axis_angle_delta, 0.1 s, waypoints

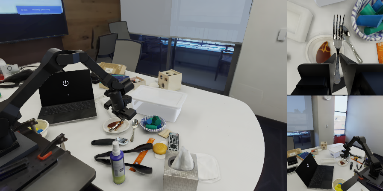R 473 -137 73, 25 -2 -97, -13 -99 -1, 7. Camera -146 -633 616, 77 45 -45, 51 -86 0

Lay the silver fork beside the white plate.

position: -1.6 16.8 -0.6; rotation: -0.04 0.47 0.88 14.0; gripper: 0.0
